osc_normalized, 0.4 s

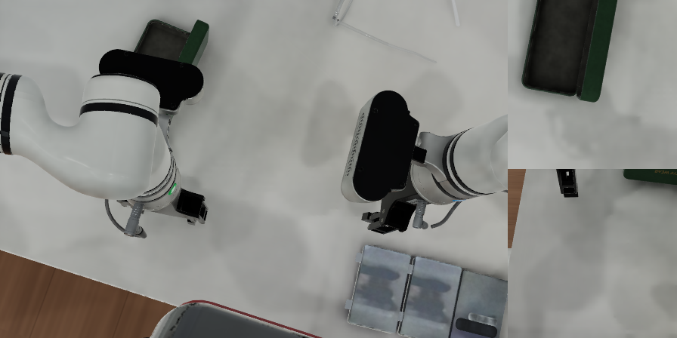R 313 -65 120, -1 26 -97, 100 3 0, 50. L 235 159 92, -1 0 -100, 6 -100 0, 54. Camera 96 16 1017, 22 6 -97, 28 -96 0

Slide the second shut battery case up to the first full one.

done
